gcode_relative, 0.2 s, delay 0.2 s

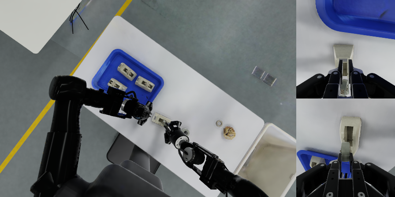R 266 -4 122, 11 45 -89, -98 -12 -18, 18. L 261 109 108, 5 -33 -94, 99 15 0, 12. Camera 306 148 1003, 3 2 -100, 56 -83 0

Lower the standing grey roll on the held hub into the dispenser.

T1 G91 G1 X-0.8 Y-0.2 Z-2.4 A0.0 B-0.1 C0.4 S0.0
T2 G91 G1 X0.0 Y0.0 Z0.0 A-0.1 B-0.1 C0.1 S11.4
